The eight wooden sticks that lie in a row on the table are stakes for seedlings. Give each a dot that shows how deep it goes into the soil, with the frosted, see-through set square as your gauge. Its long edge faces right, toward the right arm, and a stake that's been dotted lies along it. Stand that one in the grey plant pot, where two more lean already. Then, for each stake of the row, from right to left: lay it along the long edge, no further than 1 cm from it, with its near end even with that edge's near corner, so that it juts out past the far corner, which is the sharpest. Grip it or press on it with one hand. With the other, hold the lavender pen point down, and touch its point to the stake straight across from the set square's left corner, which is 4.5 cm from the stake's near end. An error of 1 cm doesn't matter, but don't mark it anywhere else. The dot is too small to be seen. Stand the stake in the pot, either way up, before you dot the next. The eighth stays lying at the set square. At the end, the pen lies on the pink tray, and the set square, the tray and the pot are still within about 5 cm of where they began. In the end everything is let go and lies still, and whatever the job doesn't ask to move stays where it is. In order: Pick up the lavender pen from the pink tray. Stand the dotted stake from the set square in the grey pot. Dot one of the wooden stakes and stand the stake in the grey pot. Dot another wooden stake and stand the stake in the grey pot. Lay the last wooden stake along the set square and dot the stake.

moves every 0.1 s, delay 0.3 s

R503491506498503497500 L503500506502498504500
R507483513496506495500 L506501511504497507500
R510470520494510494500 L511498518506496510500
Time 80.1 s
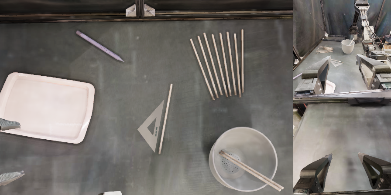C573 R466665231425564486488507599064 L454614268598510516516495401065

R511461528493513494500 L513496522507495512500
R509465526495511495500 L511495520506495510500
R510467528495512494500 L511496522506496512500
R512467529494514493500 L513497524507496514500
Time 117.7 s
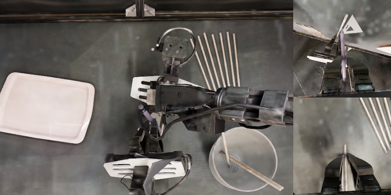C573 R513677309506593536598501482003 L502658288514549586405532497009

L499503500
hold
L499502500
L498502500
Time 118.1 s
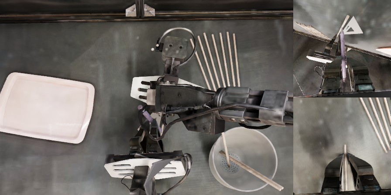C573 R513677309506593536598501482003 L502659288514549586406533496009

L498502500
L499502500
L498501500
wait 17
L500501500500500501492
hold
hold
hold
hold
hold
hold
hold
hold
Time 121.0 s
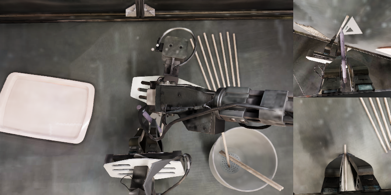C573 R513677309506593536598501482003 L502659288514549586405532497008

hold
L502496500500500499492
L502490499499500498492
R504490500 L496484500500500499492
R508480500 L490478499500500500492
R508466500501501501497 L486478499
R504453502502501502497 L485479498501502498492
R501452502503501503497 L487483496501503498492
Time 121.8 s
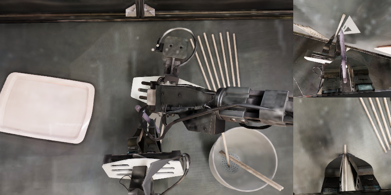C573 R514676309507593535598499482003 L500659288512550586405530496008

R500451500506501502497 L492486494501503497492
R500448499509501501497 L496487495501502496492
R500446498511501500497 L498488496501502496492
R500444498514502501497 L501489496501502496492
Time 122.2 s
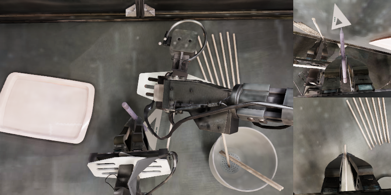C573 R518668308509593535598497481003 L495656289510550586404527495008

R501443499515502501497 L503489497501502496492
R502444498515502500497 L504490497501502496492
R503444498516502500497 L504490497501502496492
R504445497516503500497 L505490497501502496492
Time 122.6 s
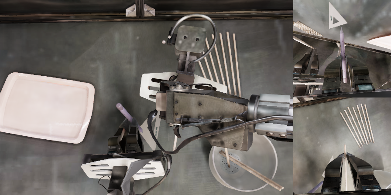C573 R521653305514588546598495480003 L492655288510550586404527496008

R504446496516502500497 L505490497500501495492
R508447494516502500497 L504492497500501497492
R512449492516502500497 L502495498
R512452492516502500497 L502497500
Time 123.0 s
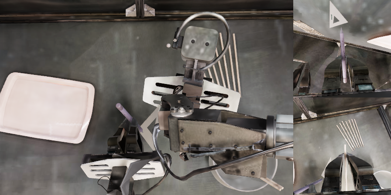C573 R523640303519579558597493478003 L492654288511550586404528496008

R517457489516502499497 L501498500
R522461486516502498497
R522465487515502498497
R525468485515502497497
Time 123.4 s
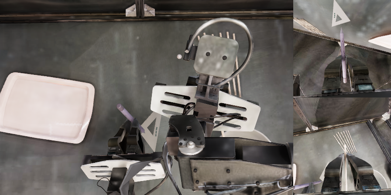C573 R528625299523566572597493476003 L493652287513550586405530497008

R528471484516503497497
R527473483515502497497
R528479480516502496497
R530484478518502495497
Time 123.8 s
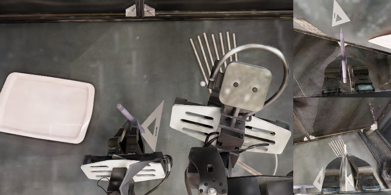C573 R536616293528551581596491473003 L493652287513550586405530497008

R523489483514501497497
R516503485513501497497
R513517486514501497497
R511520487513501496497
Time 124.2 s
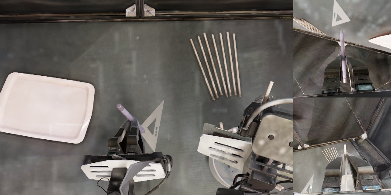C573 R546611285532534589595489470003 L493652287513550586405530497008

R505526489511500496497
R500531493509500497497
R498533494507500497497
R498523496505500498497
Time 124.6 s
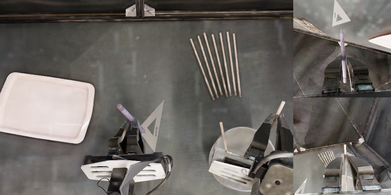C573 R551617280533519592594490468003 L493652287513550586405530497008

R497520497504500499497
R498518498504500499497
R498517498504500499497
R498513498504500499497
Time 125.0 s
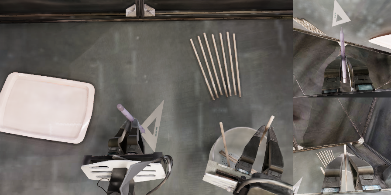C573 R550627277534511593594489467003 L493652287513550586405530497008

R499511498503500500497
R499509498
R499508499502500501497
R499507499
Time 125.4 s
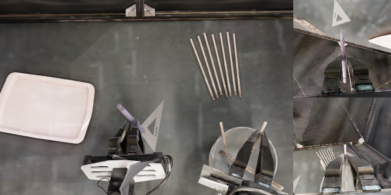C573 R550633277534507594594488467003 L493652287513550586405530497008

R498507499503500500497
R499506499
R499503500
hold
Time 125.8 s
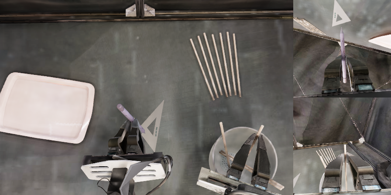C573 R549636276534505594594488467003 L493652287513550586405530497008

R498499500
R499498500
R499498500
R499498500
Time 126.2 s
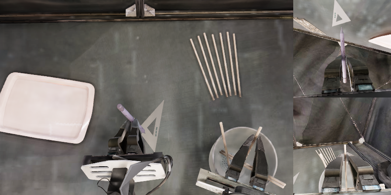C573 R549637276534504594594488467003 L493652287513550586405530497008

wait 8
R500500500500500500514
R500500501500500500507
hold
hold
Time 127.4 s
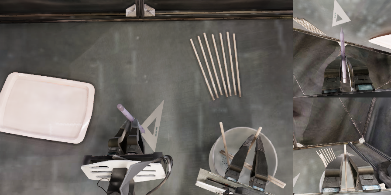C573 R549637276534503594594489467004 L493652287513550586405530497008

hold
hold
hold
R501495506495498503500
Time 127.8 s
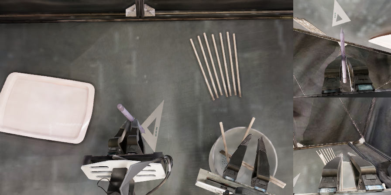C573 R549637276534503594594489467010 L493652287513550586405530497008

R502490513491496505500
R504484523486494507500
R507481530483494508500
R508484534481493509500
R508488536481493509500
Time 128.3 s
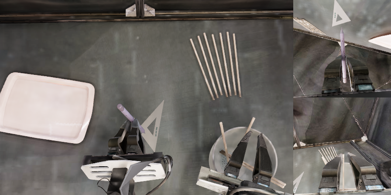C573 R549636277531509595595491470010 L493652287513550586405530497008

R508497538480493508500
R507504539480493506500
R508514539480494504500
R508521537481495503500
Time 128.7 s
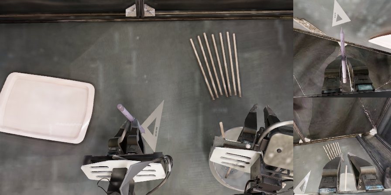C573 R550629288520534592598497480010 L493652287513550586405530497008

R507521529485497501500
R507523528486497500500
R506526530484496500500
R507524529485497501500
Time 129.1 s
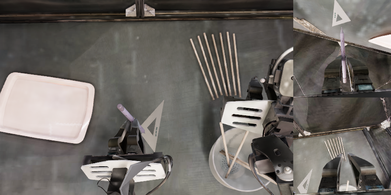C573 R552632302510558581599500488010 L493652287513550586405530497008

R508525530485497501500
R507527530484496501500
R507525529485497501500
R505526529485498501500
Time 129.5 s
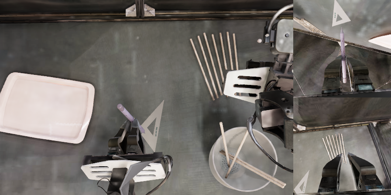C573 R553639312506570571600500491010 L493652287513550586405530497008

R500527530485497502500
R500528532485497503500
R500531531487498503500
R500533529490500503500
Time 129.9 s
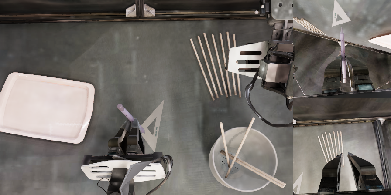C573 R556647321503582557600498496010 L493652287513550586405530497008

R499533526492500502500
R498525520494499502500
R498522516496499501500
R497520514
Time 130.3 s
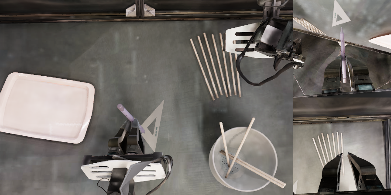C573 R557658332501591542600499500010 L493652287513550586405530497008

R497520512
R498516511
R498513510499500501500
R498510509
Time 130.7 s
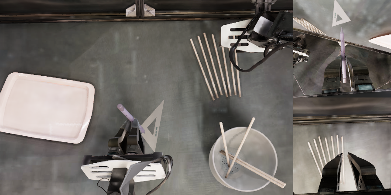C573 R557666336500593537600500500010 L493652287513550586405530497008

R499509508
R498509508
R498508508
R499508508
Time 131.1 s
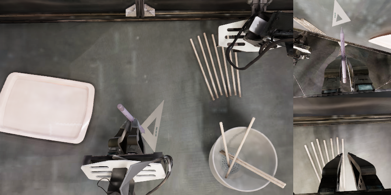C573 R557670338500593536600500500010 L493652287513550586405530497008

R499506507
R498503506
R498501505
R499501504
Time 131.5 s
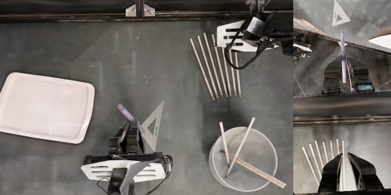C573 R557673340500593536600500500010 L493652287513550586405530497008

R499501504
R499501504
R499501503
R499500502
hold
